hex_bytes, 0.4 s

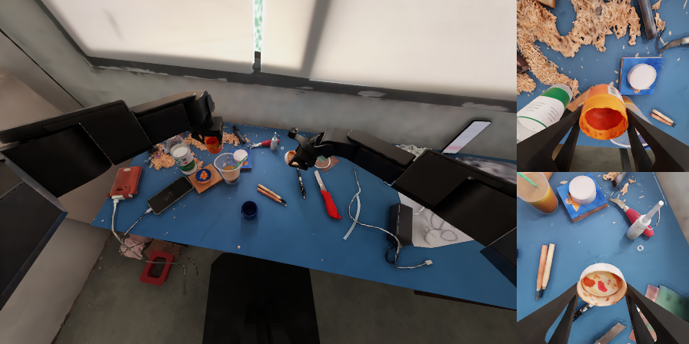R 144 517 366, -46 86 24, 46 0 89, 63. L -168 478 413, 3 100 -2, 100 -3 -2, 60. Base. Camera 614, 1 86 51, 100 -1 0

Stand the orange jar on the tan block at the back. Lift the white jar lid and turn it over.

81F7686637F9CED802C847BE82267681A815D90D02800800800
